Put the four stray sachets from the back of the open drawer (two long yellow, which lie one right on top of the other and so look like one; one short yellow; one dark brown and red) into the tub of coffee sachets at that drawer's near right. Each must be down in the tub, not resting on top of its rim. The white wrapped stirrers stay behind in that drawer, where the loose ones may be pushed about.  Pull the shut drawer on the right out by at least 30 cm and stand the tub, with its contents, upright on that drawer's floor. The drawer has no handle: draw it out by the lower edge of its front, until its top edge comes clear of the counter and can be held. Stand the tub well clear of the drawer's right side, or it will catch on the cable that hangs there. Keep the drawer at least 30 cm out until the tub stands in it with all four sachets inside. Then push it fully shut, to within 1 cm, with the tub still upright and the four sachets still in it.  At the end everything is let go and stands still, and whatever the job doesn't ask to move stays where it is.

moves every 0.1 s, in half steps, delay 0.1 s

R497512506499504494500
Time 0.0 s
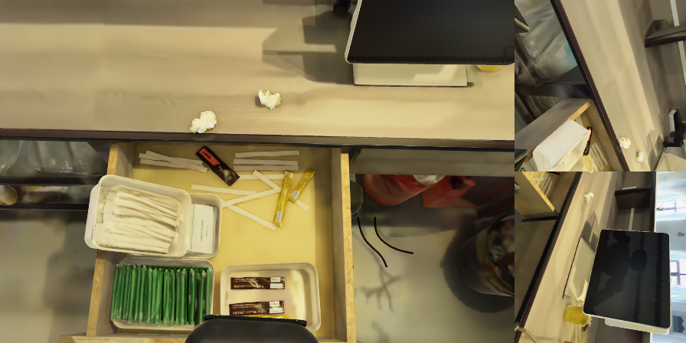C571 R632675279456526586589498546105e609713193 L367678287541559569585502448105e373688191

R493524511496506488500
R483556524493512477500
R477582535490520467500
R463606543486524457500
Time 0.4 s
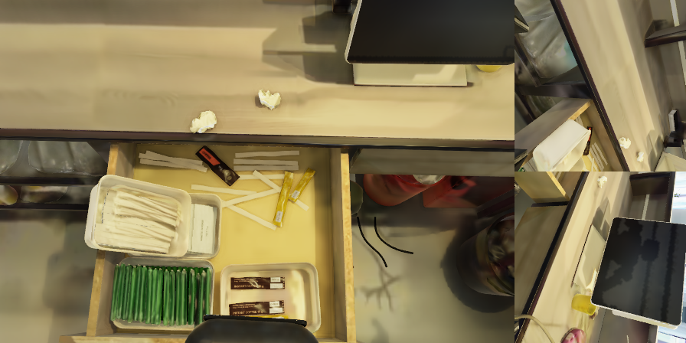C571 R632682283468533589592487538105e605716191 L367678287541559569585502448105e373688191

R460616548483526452500
R452624551483524452500
R448626551483522452500
R444628550488520453500
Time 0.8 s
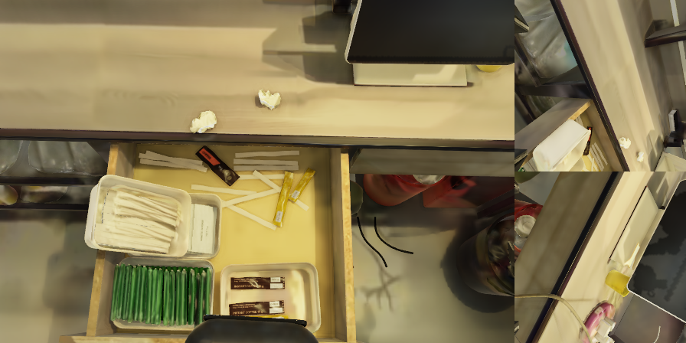C571 R628704293504547588588457519105e594721182 L367678287541559569585502448105e373688191

R440628550492516453500
R436632549496510454500
R432634552500506454500
R434636549508500453500
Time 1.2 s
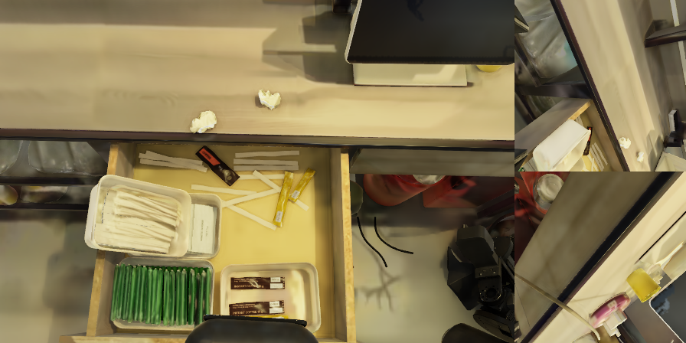C571 R622725303535539585567426506105e590720176 L367678287541559569585502448105e373688191

R432636548511492450500
R439628541516486453500e500516526
R443616540520480455500
R452600535524476454500
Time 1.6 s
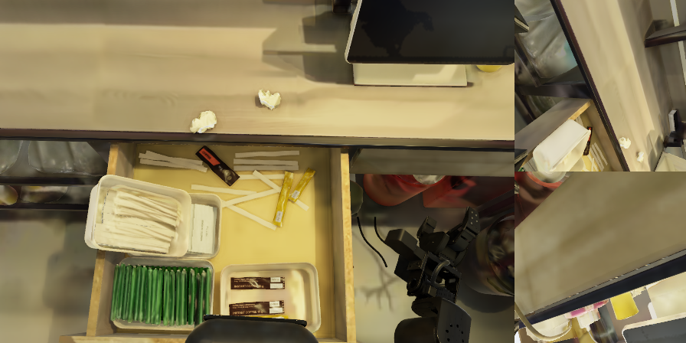C571 R611747313541512590536407496105e589722180 L367678287541559569585502448105e373688191

R454592534526472456500
R464580529523474463500
R470570528522476467500
R479546523515484476500
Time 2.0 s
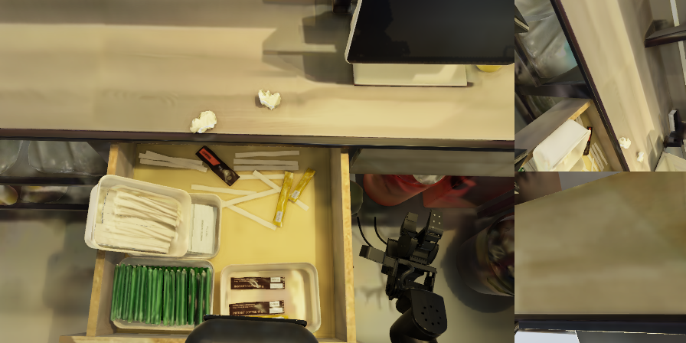C571 R602762318524483596509402480105e591727190 L367678287541559569585502448105e373688191

R488532518508490485500
R493512509503496494500
R499506504
hold
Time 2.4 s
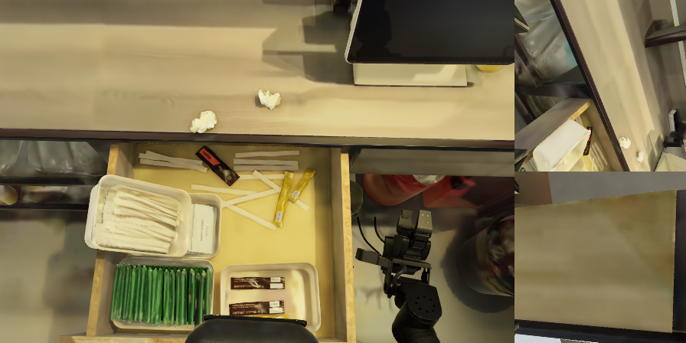C571 R600768321516476596501403475105e591729198 L367678287541559569585502448105e373688191

hold
hold
R496502515506498497500
R492506527511496494500
R486512562521496491500
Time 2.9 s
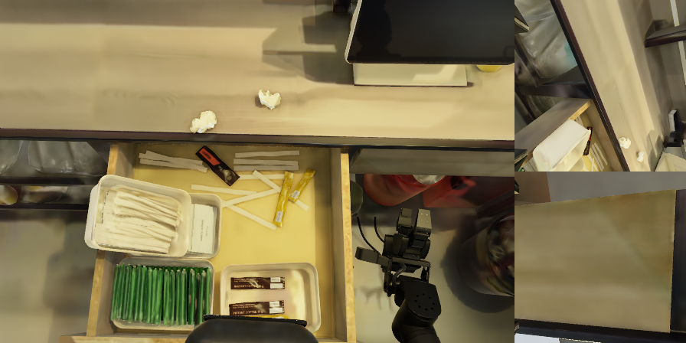C571 R599768322515473595500404473105e590730202 L367678287541559569585502448105e373688191

R482518589529496490500
R486510607521496493500
R495500612510498497500
R502488587
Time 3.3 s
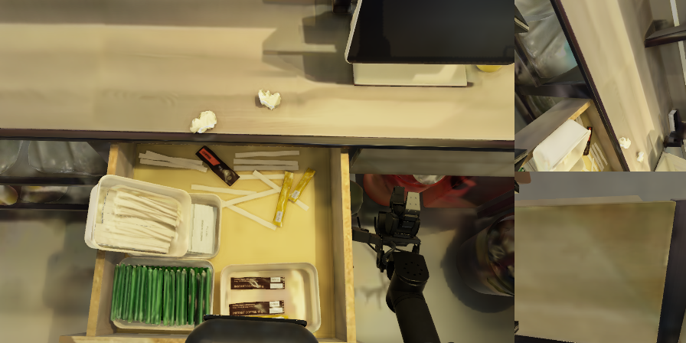C571 R597771338510459591496409459105e584734224 L367678287541559569585502448105e373688191

R499484565
R499482538
R498480527
R499484506
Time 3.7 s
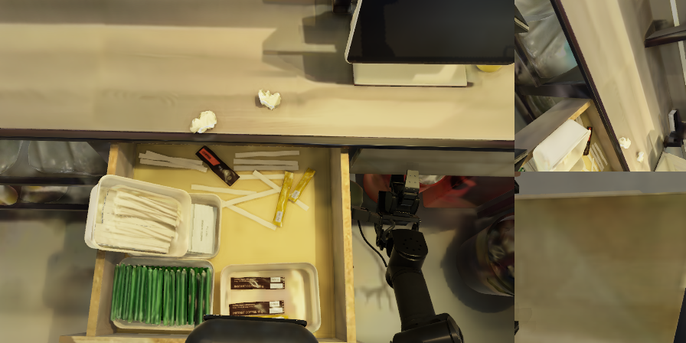C571 R597768349510458590495409458105e581732236 L367678287541559569585502448105e373688191

R501488492
R505496477
R504498471
R505498461
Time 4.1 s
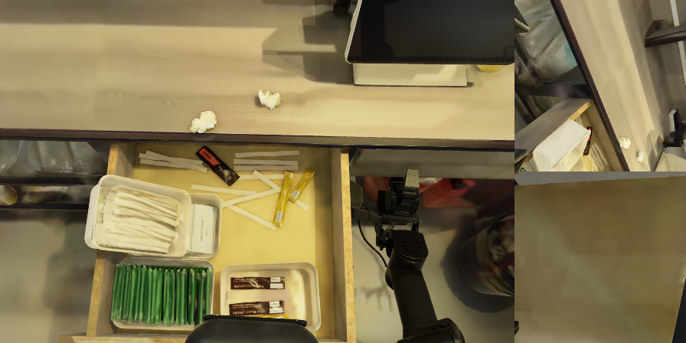C571 R596766348509458590496409458105e582733232 L367678287541559569585502448105e373688191

R504498453
R503498435
R504498425
R504498409
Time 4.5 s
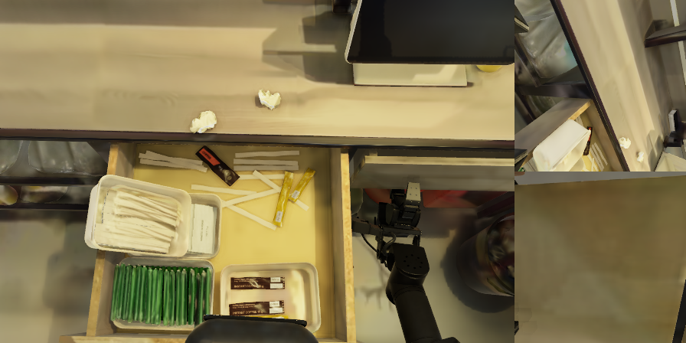C571 R596766338510458590496409458105e585734222 L367678287541559569585502448105e373688191

R502498399
R503498387
R502498383
R502498381
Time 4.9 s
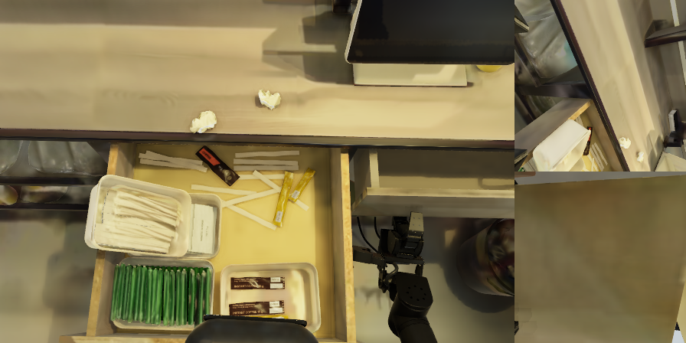C571 R595766319510458590496409458105e588732204 L367678287541559569585502448105e373688191

R502498381
R502498381
R502498383
R501498391
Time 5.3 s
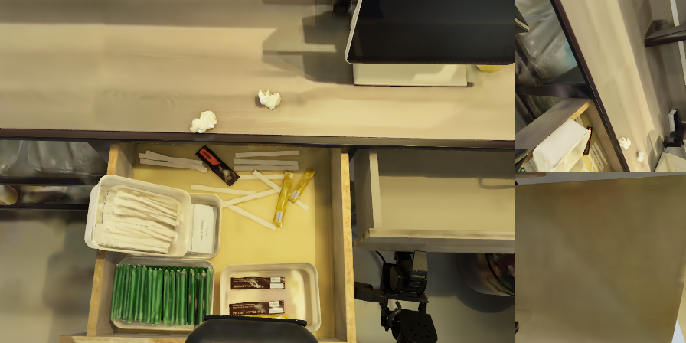C571 R595766296510457590496410458105e590726188 L367678287541559569585502448105e373688191

R502498399
R503500415
R502500425
R503500445e487482463
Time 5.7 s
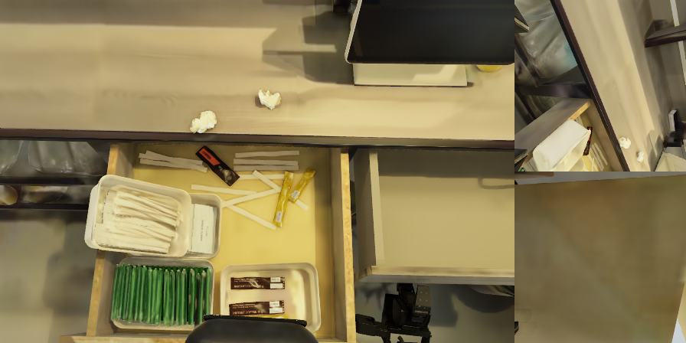C571 R594766278510457590496410457105e590720177 L367678287541559569585502448105e373688191

R504500457e484488470
R506498467
R504498471
R504498481
